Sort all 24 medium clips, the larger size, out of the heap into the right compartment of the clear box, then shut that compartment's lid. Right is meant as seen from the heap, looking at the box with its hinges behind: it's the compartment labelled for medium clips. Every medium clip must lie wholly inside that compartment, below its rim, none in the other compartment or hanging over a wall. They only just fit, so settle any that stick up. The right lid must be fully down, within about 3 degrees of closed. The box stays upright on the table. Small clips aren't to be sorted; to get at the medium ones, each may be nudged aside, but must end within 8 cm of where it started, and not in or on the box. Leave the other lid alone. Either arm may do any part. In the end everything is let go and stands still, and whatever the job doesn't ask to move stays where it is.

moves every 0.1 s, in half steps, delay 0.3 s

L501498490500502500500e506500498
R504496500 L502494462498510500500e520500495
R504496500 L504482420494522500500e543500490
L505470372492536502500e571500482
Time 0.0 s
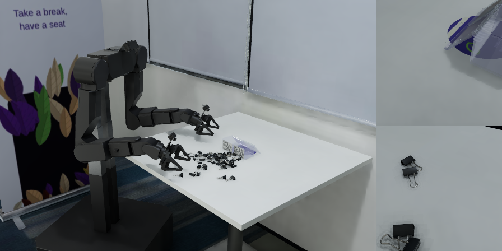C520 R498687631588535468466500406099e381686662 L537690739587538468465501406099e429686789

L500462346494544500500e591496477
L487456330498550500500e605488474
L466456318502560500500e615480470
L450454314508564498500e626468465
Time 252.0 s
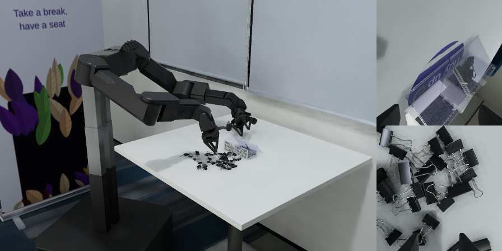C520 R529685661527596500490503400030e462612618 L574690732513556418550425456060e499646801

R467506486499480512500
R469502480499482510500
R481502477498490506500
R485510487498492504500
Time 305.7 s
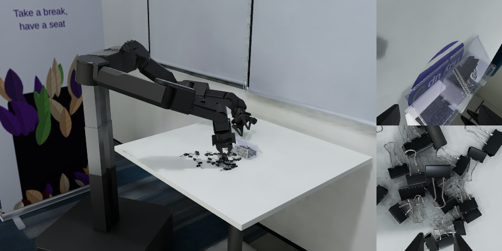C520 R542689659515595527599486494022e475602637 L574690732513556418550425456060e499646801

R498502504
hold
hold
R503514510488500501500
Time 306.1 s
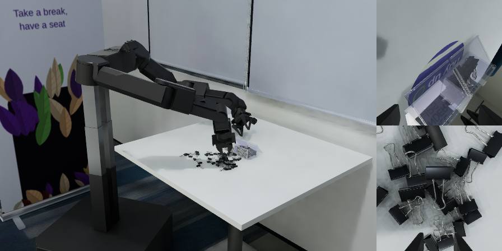C520 R542689659515595527599486494022e476602639 L574690732513556418550425456060e499646801

R505524516480500501500
R506522532484500501500
R499524522488502503500
R496526506
R500522496
R502520494
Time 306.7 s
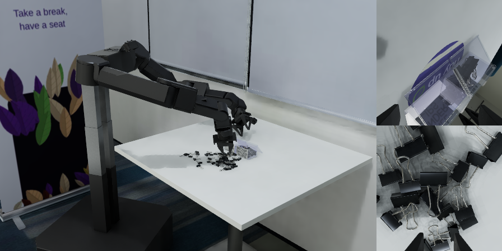C520 R544692663514598513599486497022e477603642 L574690732513556418550425456060e499646801

R502520496
R502522498
R500520498
R498514498
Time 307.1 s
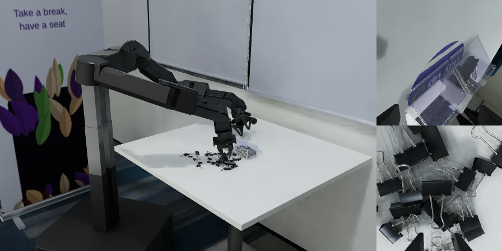C520 R544695663514598513599486496022e478605645 L574690732513556418550425456060e499646801

R498508496
R500506494
R500506496
R498506494
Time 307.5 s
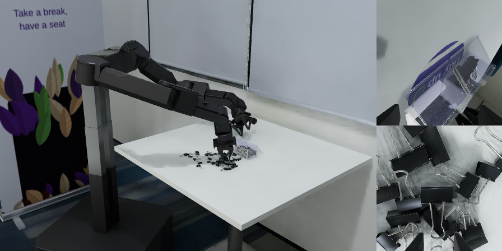C520 R544697664514598514599486496022e479607646 L574690732513556418550425456060e499646801

R498506500
R498504500
hold
hold
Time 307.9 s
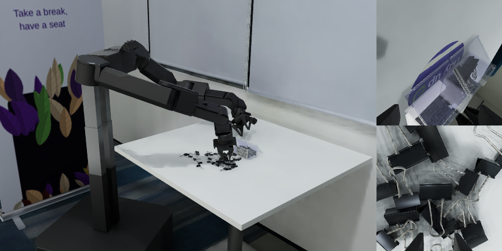C520 R544697663514598513599486496022e479607646 L574690732513556418550425456060e499646801

hold
R500502500
R500506502
R500510502
R500512504
R502510504
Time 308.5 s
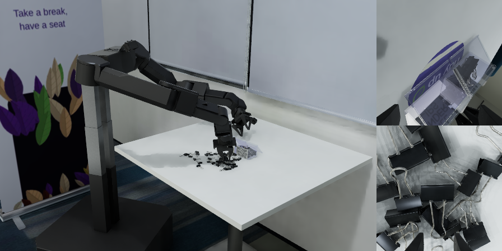C520 R544698663514598513599486496022e479607647 L574690732513556418550425456060e499646801

R502508504
R502504500
hold
R502500500498500498484
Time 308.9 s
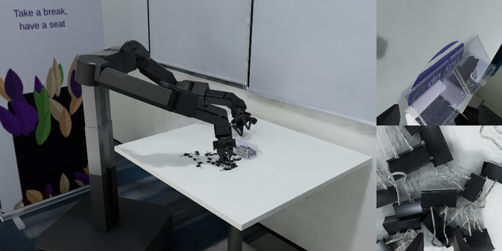C520 R544700663514598514599487495022e479608648 L574690732513556418550425456060e499646801

R502498502500500498484
R496498506502498500495
R498500504
hold
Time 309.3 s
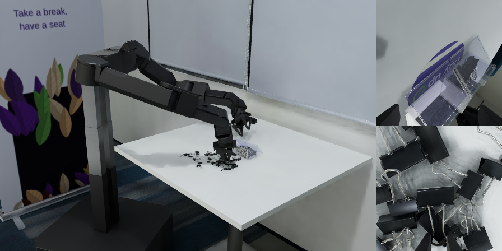C520 R545700663515598512599486495011e479609648 L574690732513556418550425456060e499646801

hold
hold
hold
R498488496
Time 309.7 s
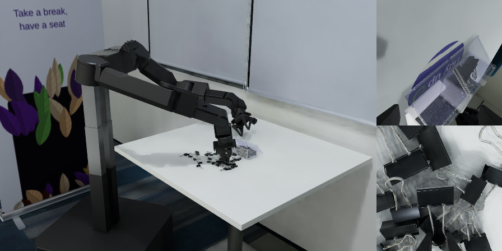C520 R544700664515598513599486496010e479608647 L574690732513556418550425456060e499646801

R496478496
R495452490
R495430486
R508410492
R510408499
R506444508
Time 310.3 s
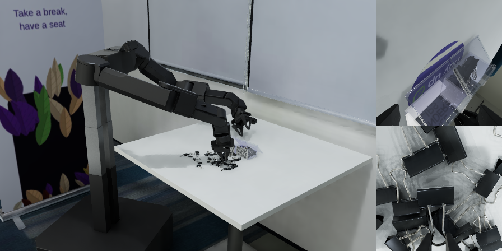C520 R541697663513598512599488496010e478607644 L574690732513556418550425456060e499646801

R504476508
R502494500
R502494500
R502494500
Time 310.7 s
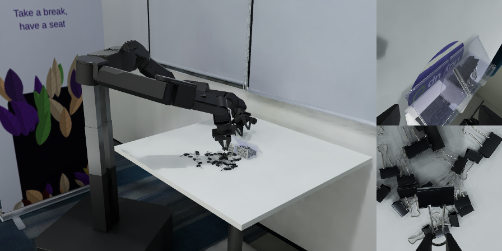C520 R543684662515598512599486496010e476599638 L574690732513556418550425456060e499646801

R502494500
R502496500
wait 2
R515496517502514494491
R528494535501528488491
R527498549503528488491
R519508557505526490491
R521508557505524488491
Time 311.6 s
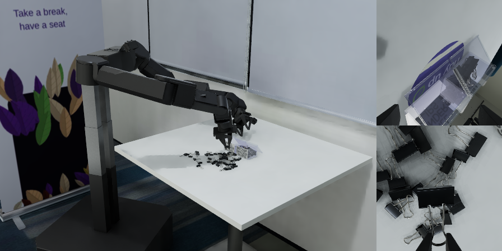C520 R547681664522597510597480484010e475599637 L574690732513556418550425456060e499646801

R523502561507524488491
R526500567509524487491
R526502573509522485491
R509506556506510494491
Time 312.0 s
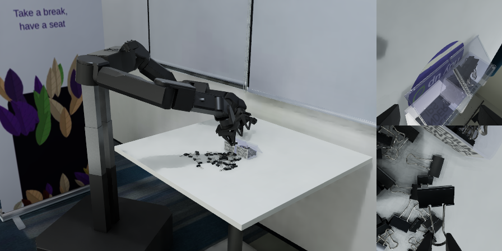C520 R553681670534594506588471461010e475603637 L574690732513556418550425456060e499646801

R505506548506508496491
R516502537506516492491
R514502545508514492491
R504506544506504496491
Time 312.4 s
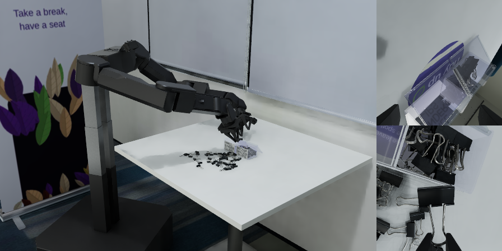C520 R558680678542591505580466450010e476606640 L574690732513556418550425456060e499646801

R502512534504500498491
R509514522502504498491
R509516522502504498491
R511516521502504498491
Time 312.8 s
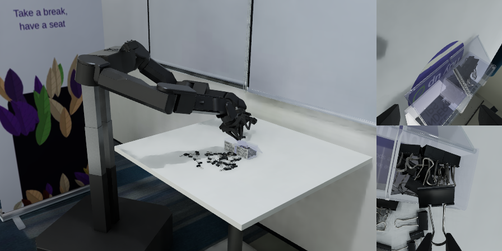C520 R561680683547588504572464441010e477609643 L574690732513556418550425456060e499646801

R509514516502504498491
R511514511502506498491
R511512513
R507510512
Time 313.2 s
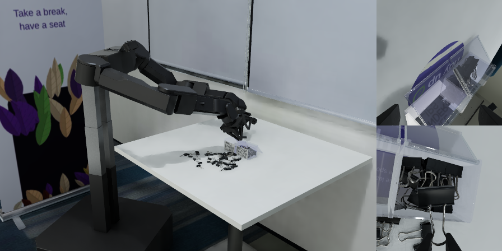C520 R563681685548587504570464438010e478610645 L574690732513556418550425456060e499646801

R503506510
R500506506
R500506506
R500506506
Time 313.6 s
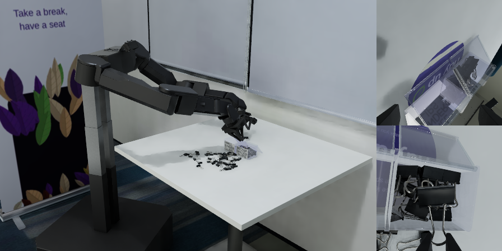C520 R564682686549587504568464436010e478611647 L574690732513556418550425456060e499646801

R500506506
R498506506
R500504504
R500502502
hold
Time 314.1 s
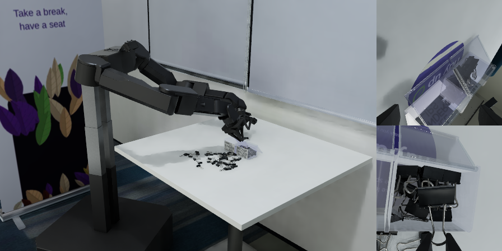C520 R564683686549587504568464437010e478612648 L574690732513556418550425456060e499646801

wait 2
R510504495508514500491
R520510491514528499491
R521516489520532501491
R523516489520532501491
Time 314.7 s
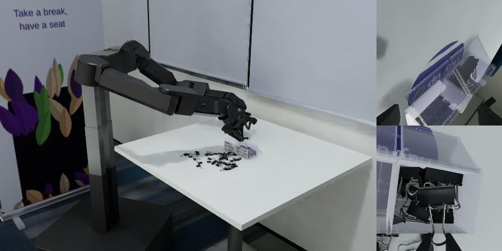C520 R565683687549587503567464435010e478612648 L574690732513556418550425456060e499646801

R515508487510520501491
R506502492504508502491
hold
hold
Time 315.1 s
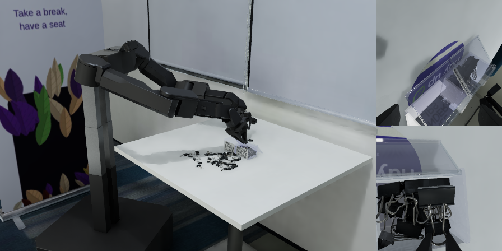C520 R569686685550586503552472419010e479616652 L574690732513556418550425456060e499646801

hold
hold
R502504498
R504512498
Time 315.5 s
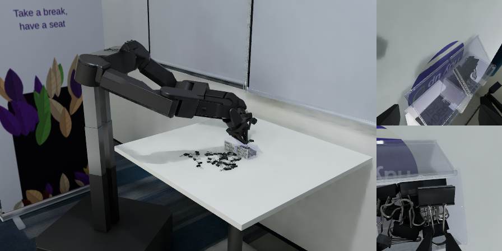C520 R569686685550586503552473419010e479616652 L574690732513556418550425456060e499646801

R506518500
R504524506
R502520504
R502516500
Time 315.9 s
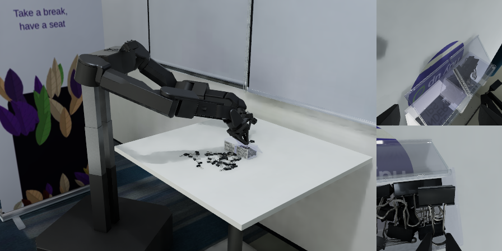C520 R570687684550586503551474418010e479616653 L574690732513556418550425456060e499646801

R500508496498500500514
R498506498498500500507
R498504502498498500505
R496504500
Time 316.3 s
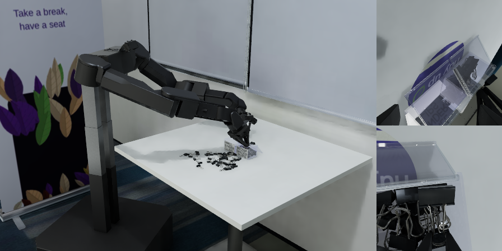C520 R571689685550586504551474418011e480617656 L574690732513556418550425456060e499646801

R496496500
R494490496
R490476497
R489466487
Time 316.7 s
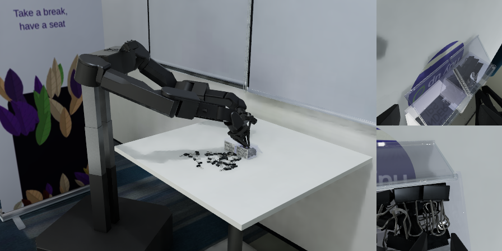C520 R571689685550586504551474418017e479617655 L574690732513556418550425456060e499646801

R475462479496490502506
R467452478492480504506
R468460470490472507500
R470482466488468509500
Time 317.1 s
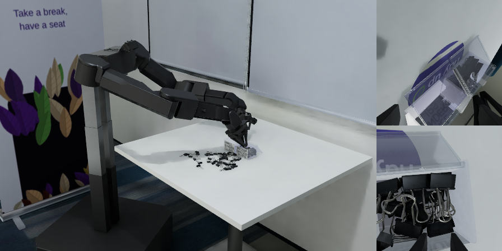C520 R566687684547588503553474419019e478616650 L574690732513556418550425456060e499646801

R468500462487468511500
R468502460487468511500
R473496453488470509500
R475492451488470509500
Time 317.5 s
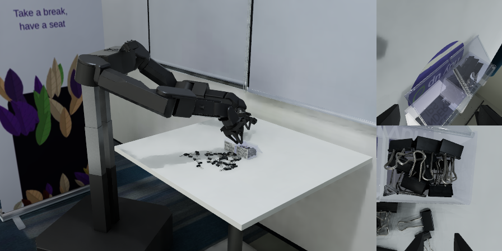C520 R559684679540591507570475433022e476612642 L574690732513556418550425456060e499646801

R475496447488470509500
R477498443488472509500
R477500441490472509500
R477498443490470509500
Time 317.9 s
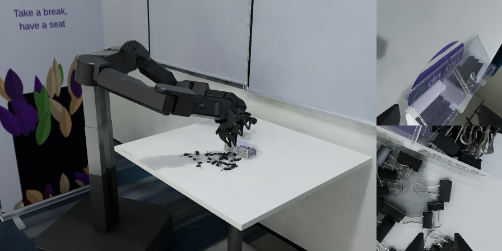C520 R551686674528595512588479458022e475608638 L574690732513556418550425456060e499646801

R475498443490472509500
R477496445492472508500
R477496447494474508500
R483494453494480506500
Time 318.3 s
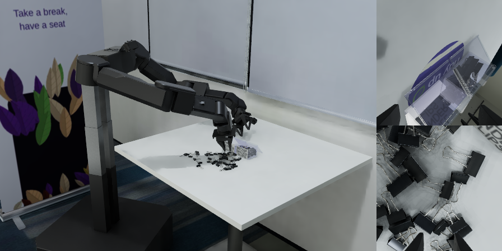C520 R545688667519597513597484480022e475604637 L574690732513556418550425456060e499646801

R488494463496482504500
R497492474496490502500
R499498480496496500500
R499502484498494500500
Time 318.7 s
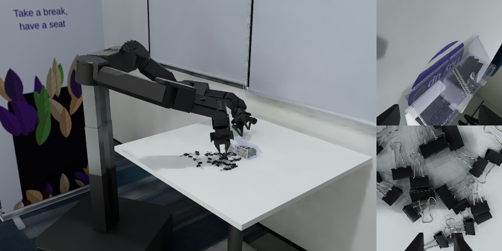C520 R539689660509598515600491502022e476601638 L574690732513556418550425456060e499646801

R497506486498492500500
R497506486496494500500
R497506490498494502500
R496508492498492502500
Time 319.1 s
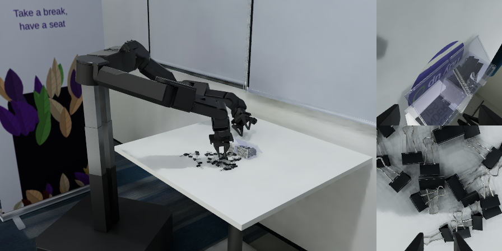C520 R537690657507599515599492506022e476601638 L574690732513556418550425456060e499646801

R500506492496494500500
R500500496
hold
R502496500
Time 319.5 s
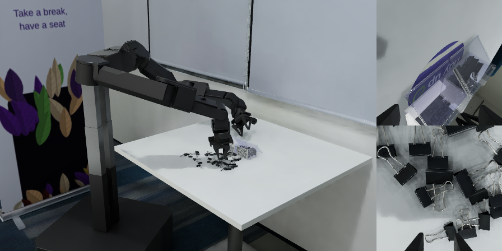C520 R537692656506599515599493510022e476601639 L574690732513556418550425456060e499646801

R502496500
R502496500
hold
R506512500496500502500
R508522500492498502500
R512524495488500501500
R502522494494502502500
R495524490
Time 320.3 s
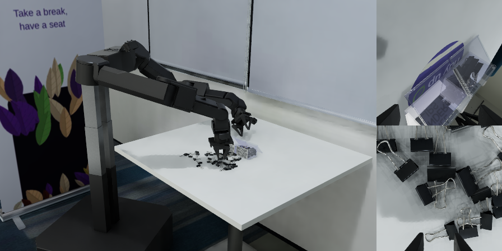C520 R538693656506599512599493512022e477602642 L574690732513556418550425456060e499646801

R499520490
R498520494
R498522500
R498522498
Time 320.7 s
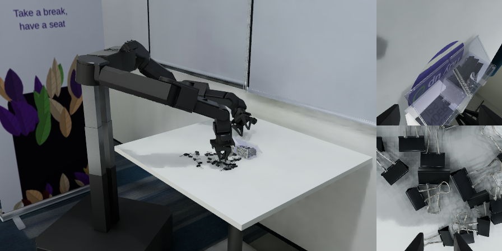C520 R539696655505599510599494512022e479603646 L574690732513556418550425456060e499646801

R498520496
R498512496
R498506496
R500504496
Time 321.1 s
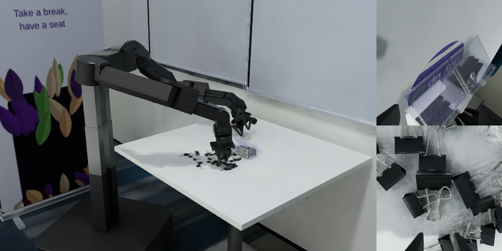C520 R539698656505599510599494512022e479605648 L574690732513556418550425456060e499646801

R498504496
R498506496
R498506498
R498504498
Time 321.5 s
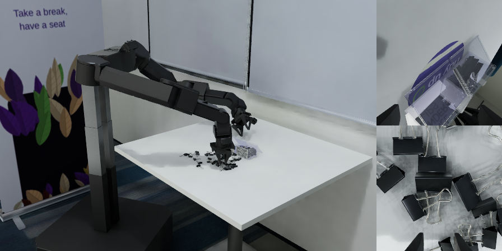C520 R539699656505599510599494512022e479606648 L574690732513556418550425456060e499646801

hold
hold
hold
hold
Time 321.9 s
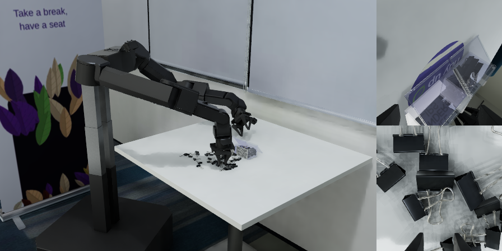C520 R538700655504599510599495512022e479606648 L574690732513556418550425456060e499646801

R498502502
R494504502
R494504504
R494504506
R496502500
hold
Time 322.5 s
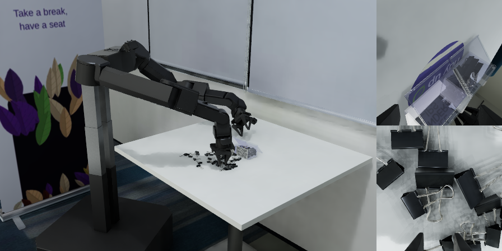C520 R538700656504600508599495512022e479606648 L574690732513556418550425456060e499646801

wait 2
R498506498
R500510500
R500514500
R502512496
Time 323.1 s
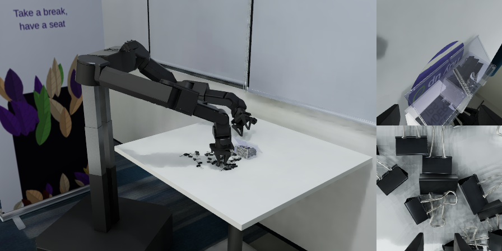C520 R538700656504600509599495512022e479607648 L574690732513556418550425456060e499646801

R502506504
R503502512
R503502512
R503504510
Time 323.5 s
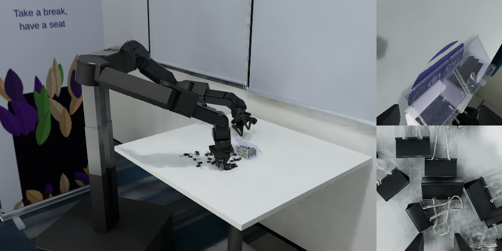C520 R537703656504599510599495511022e479608648 L574690732513556418550425456060e499646801

R502506508
R503506510
R501504510498498500484
R501504510498498500484
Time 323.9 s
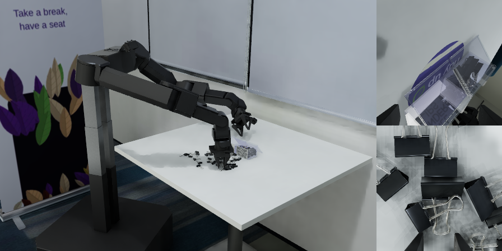C520 R538703656504599510599495511023e479608648 L574690732513556418550425456060e499646801

R501502510498498500494
R501502510498496500504
R501502510
R500502506e498508498
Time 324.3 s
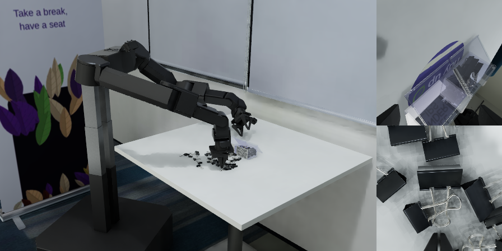C520 R538703656504600509599495511002e479608649 L574690732513556418550425456060e499646801

R498502502
R498502508504502502505
R496504498500500502505
R500502496
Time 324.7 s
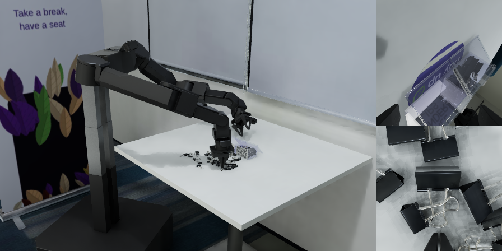C520 R538703656505600507599494513002e479609649 L574690732513556418550425456060e499646801

hold
hold
R498502498500500500516
R500502500500500500516
R496490496500500502509
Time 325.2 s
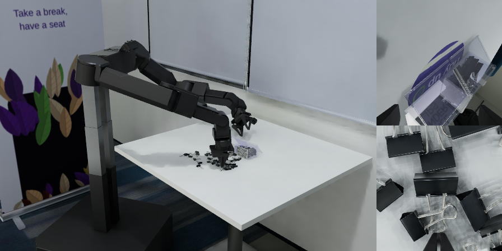C520 R538703657505599509599494512002e479609649 L574690732513556418550425456060e499646801

R494480494
R501444490
R507408482
R519418477500502492500
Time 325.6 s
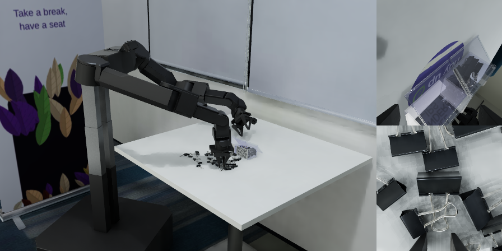C520 R537703657503600508599496512017e479608648 L574690732513556418550425456060e499646801

R523448485500502492500
R508482502
R504496500
R506492500
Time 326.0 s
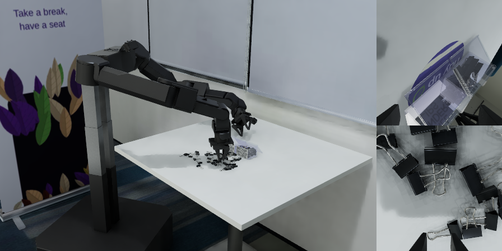C520 R537693655503600508599496512018e478603643 L574690732513556418550425456060e499646801

R508490498
R506492498
R506492496
R504494498
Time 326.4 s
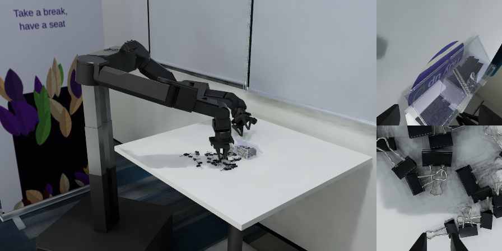C520 R537692656503600509599496512018e478602643 L574690732513556418550425456060e499646801

R502496498
hold
R497506524512504499519
R494512544522508499519
R494510534516506499510
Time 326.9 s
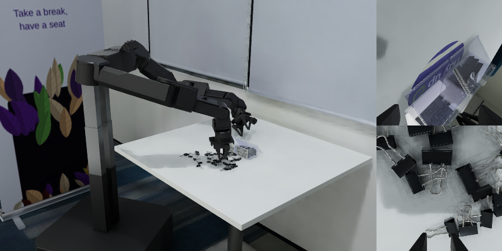C520 R537692655503600509599496512018e477602642 L574690732513556418550425456060e499646801

R483520523514504503500
R485516527516506503500
R490512529516506503500
R489512523512504503500
